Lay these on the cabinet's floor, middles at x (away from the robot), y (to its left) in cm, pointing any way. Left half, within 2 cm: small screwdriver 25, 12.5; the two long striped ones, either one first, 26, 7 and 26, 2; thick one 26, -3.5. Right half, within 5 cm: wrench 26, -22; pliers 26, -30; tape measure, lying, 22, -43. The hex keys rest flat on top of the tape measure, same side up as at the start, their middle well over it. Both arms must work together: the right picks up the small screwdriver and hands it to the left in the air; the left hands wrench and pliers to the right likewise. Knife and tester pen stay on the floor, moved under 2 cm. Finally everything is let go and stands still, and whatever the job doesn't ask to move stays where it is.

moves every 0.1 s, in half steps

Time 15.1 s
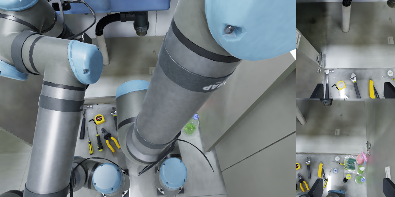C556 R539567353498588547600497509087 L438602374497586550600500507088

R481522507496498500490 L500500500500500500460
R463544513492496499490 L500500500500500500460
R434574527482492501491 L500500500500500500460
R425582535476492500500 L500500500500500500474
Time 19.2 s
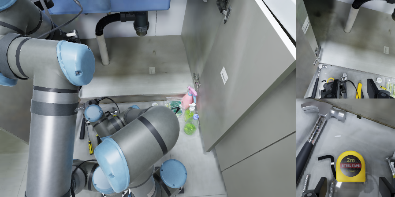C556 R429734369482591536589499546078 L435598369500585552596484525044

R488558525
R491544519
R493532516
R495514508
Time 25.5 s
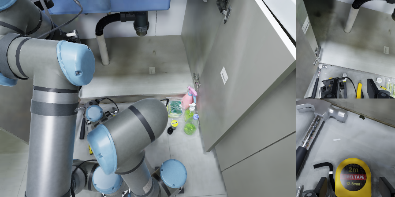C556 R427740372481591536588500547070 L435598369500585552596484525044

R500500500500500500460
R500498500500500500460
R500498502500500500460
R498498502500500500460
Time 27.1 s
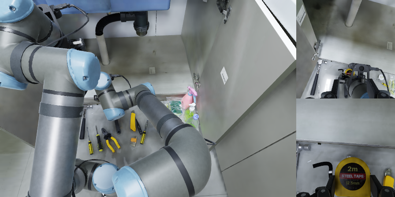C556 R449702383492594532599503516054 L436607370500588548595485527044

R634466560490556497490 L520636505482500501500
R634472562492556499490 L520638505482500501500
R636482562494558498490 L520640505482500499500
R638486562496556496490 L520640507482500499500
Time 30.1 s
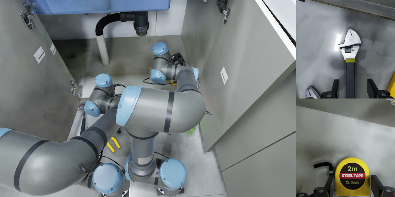C556 R546710427538592513533500405063 L452728375500600500595500531044

R490462495500500500512
R474444474502490498500
R459442455502482496500
R443452424505468492481 L502506494502502502500
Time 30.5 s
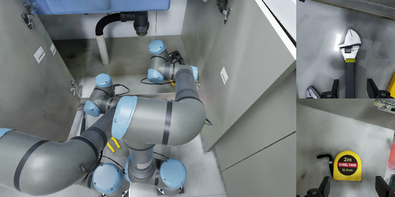C556 R541701421538591517539500408069 L452728375500600500595500531044

R436464411505462490481 L505512488
R436482395507456490481 L503534488
R440490393505454490500 L500546494
R454504388508450495500 L498564502
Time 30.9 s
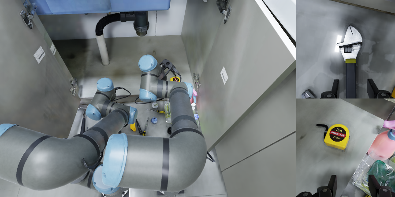C556 R529698403537588530563500422050 L452734374499600501595501530044

R464508391508448497500 L496568506496502498500
R478514392512448501500 L496556506
R482514396512448501500 L498540502
R475518400514452497500 L500518498
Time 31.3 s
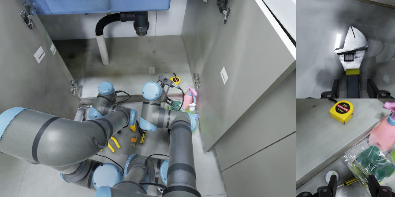C556 R525700385526586545583504444050 L452743375500600500596500529044

R465516405513456493500 L500508498
R462514421511464489500
R467512435509470489500
R481508464505484492500
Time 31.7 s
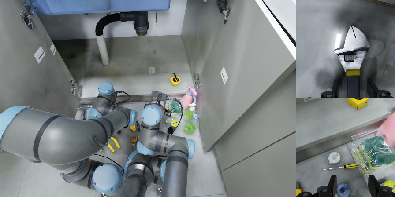C556 R519702369518580557595502468050 L452744375500600500596500529044

R491504483502494498500
hold
hold
hold
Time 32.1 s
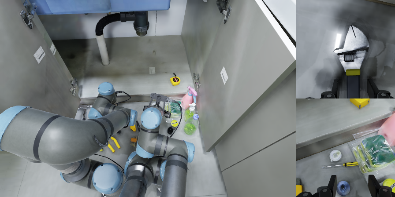C556 R518703368517580558595502469050 L452744374500600499596500529044

hold
L500502498
hold
L500502500
L500502502
hold
L500504500
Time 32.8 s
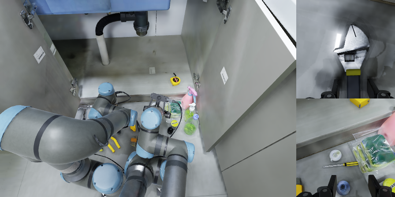C556 R518703368517580558595502469050 L452744374500600499596500529044

hold
hold
L500504500
L500504500
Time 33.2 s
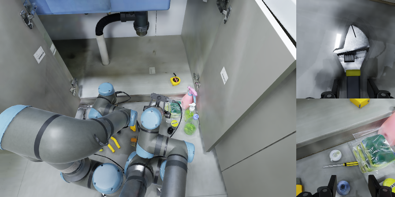C556 R518703368517580558595502469050 L452744374500600500596500529044

L500504500
L500500500
hold
L500498500
L500496500
hold
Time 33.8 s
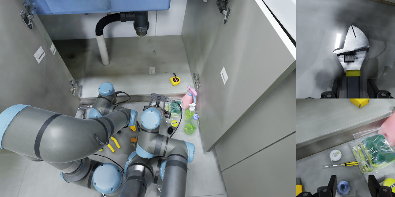C556 R518703368517580558595502469050 L452745374500600499596500529045

L500492500
L500488500502500500500
L500490502502500500460
L500492504502500500460
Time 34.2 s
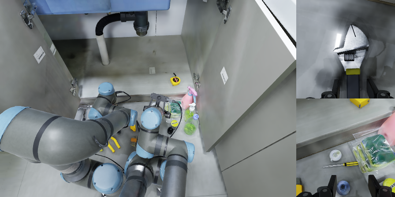C556 R518703368517580558595502469050 L452744374500600499596500529044

L500496502502498500460
L500496502502500500473
L500496502502500500480
L500496502502500500480
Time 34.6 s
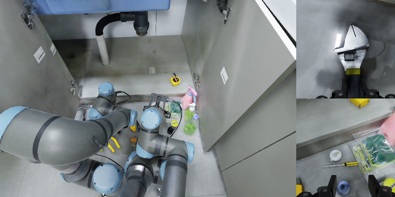C556 R518703368517580558595502469050 L452743374500600500596500529021

L500496502500498500480
hold
hold
hold
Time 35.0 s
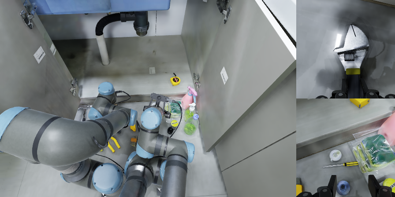C556 R518703368517580558595502469050 L452743375500600500595501530021

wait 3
L500478500
L500454500
R480502497504496498500 L488412477497498488490
R461502491506490496500 L474390450494496475490
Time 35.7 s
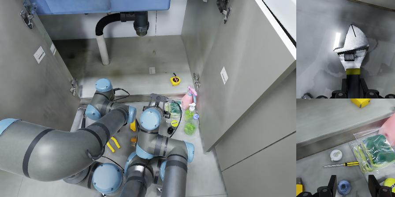C556 R516703368517579559595502470050 L450733372504600498595497530021

R431500489510484497500 L455374455501498486490
R419498490512480499500 L448374476510502505490
R395476488506474506500 L442378524513506519490
R385452487497472512500 L440384552511510517490
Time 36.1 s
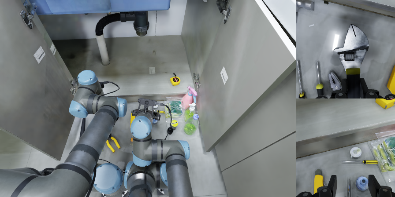C556 R500701366508576564599504484050 L441710370502600503596497529021

R372440470495474512500 L442406556509508511490
R371450454499476508500 L443428534508508503490
R372478434508480497500 L453450517506504500490
R377496429517484489500 L461458511508504503490
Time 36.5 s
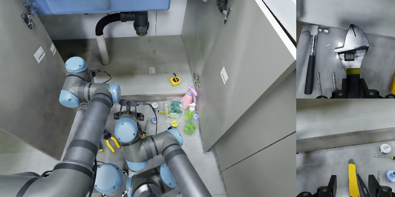C556 R477693357496575566600506498050 L431697376499600508597498525021

R377518425525488482500 L472474504506502504490
R377522427528488478500 L478476502508502505490
R371514450526486480500 L488486503
R366498470521484484500 L496494502
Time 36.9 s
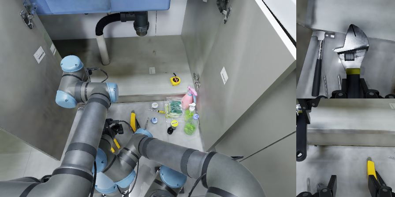C556 R454696345499564577600493507050 L428693377497599512597500524021

R372464517508478499500
R382438543495474508500
R415444570487478513500
R437468570489484511500
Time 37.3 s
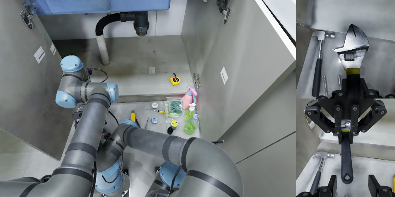C556 R435688353486565574598497521050 L428693377497599512597500524021

R471492546493492508500
R487496519
hold
hold
